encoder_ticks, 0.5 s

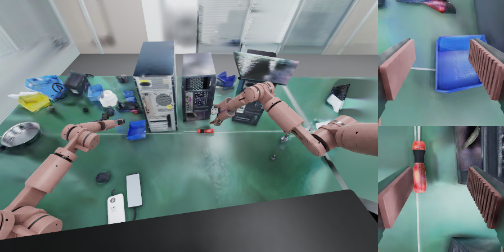R joints -55 76 78 -67 32 66 -69, 644 -224 165, 45 24 -86, 89 -8 45, 50. L joints -105 -104 100 -80 14 48 -30, 677 283 159, 71 -17 -69, -8 -98 17, 50. Torso joints 243. Base. Head -6 50. Camera 61 -8 835, 62 -10 -77, -13 -99 2
1419,2908,2933,1281,2408,2799,1267,50,850,870,3181,1137,2210,2596,1709,50,243,0,0,2048,1981,2616

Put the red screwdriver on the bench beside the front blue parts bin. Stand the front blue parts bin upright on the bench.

1420,2908,2933,1282,2408,2799,1266,49,850,870,3187,1139,2210,2595,1702,49,212,0,0,2048,1981,2616
